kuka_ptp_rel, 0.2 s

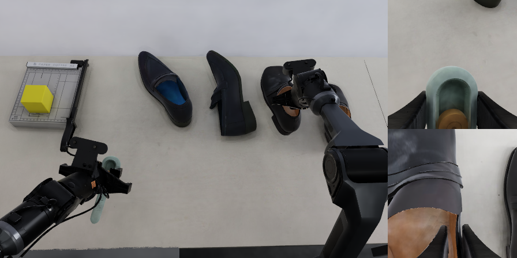R joints 2 117 -85 -16 42 8, 475 -349 102, 37 -18 -91, -1 -98 19, 13. L joints -29 67 -31 14 22 -23, 257 173 145, 55 -21 -81, -32 -95 3, 42. Camera -11 3 859, 47 -5 -88, -4 -100 4

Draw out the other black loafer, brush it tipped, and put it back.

R: PTP_REL {A1 0.14, A2 -2.07, A3 -1.87, A4 0.87, A5 3.70, A6 -1.19}
R: GRIP(0.0)
L: GRIP(0.1)
